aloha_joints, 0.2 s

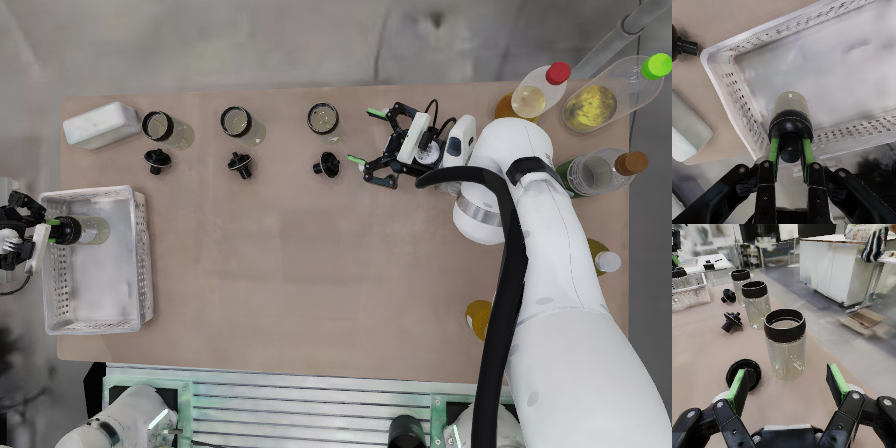R joints 9 22 -2 -122 108 119 -144, 624 -143 79, 39 89 -24, 92 -40 0, 82. L joints -17 -18 20 -139 7 123 108, 449 442 138, 0 0 -100, -96 28 0, 22. Camera 449 -206 852, 1 14 -99, 0 -99 -14
[-0.292, -0.314, 0.346, -2.418, 0.124, 2.144, 1.882, 0.27, 0.160, 0.389, -0.039, -2.133, 1.890, 2.070, -2.508, 1.00]

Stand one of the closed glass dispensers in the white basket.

[-0.292, -0.314, 0.346, -2.418, 0.124, 2.144, 1.882, 0.00, 0.196, 0.447, -0.019, -2.061, 1.928, 2.110, -2.508, 1.00]
